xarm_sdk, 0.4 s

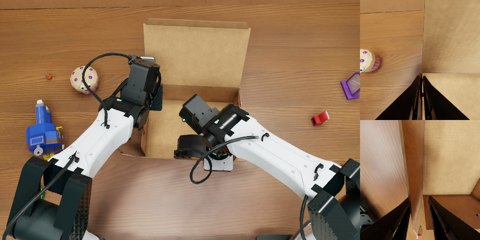R 228 -59 84, 2 -4 -100, 100 -8 3, 30. L 411 118 106, 62 -5 -78, -8 -100 -1, 5. Camera 23 42 902, 35 -1 -94, -3 -100 0
right.set_servo_cartesian([227.8, -58.5, 84.1, 178.4, 2.3, 85.6])
right.set_gripper_position(292)
left.set_servo_cartesian([411.2, 118.5, 105.6, -179.5, -38.6, -5.0])
left.set_gripper_position(47)

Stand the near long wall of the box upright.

right.set_servo_cartesian([236.9, -52.5, 89.2, 179.5, 0.2, 85.4])
right.set_gripper_position(291)
left.set_gripper_position(0)
